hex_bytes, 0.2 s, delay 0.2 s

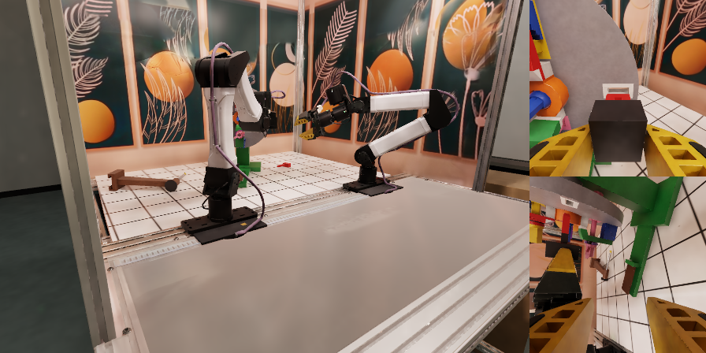R 137 122 1151, -89 39 25, 45 87 22, 45. L -4 82 1168, 1 1 100, 100 -2 -1, 38. Camera 328, 0 26 96, 100 0 0

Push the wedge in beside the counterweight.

8008008008008008008167F07FE8427E87F8809B64
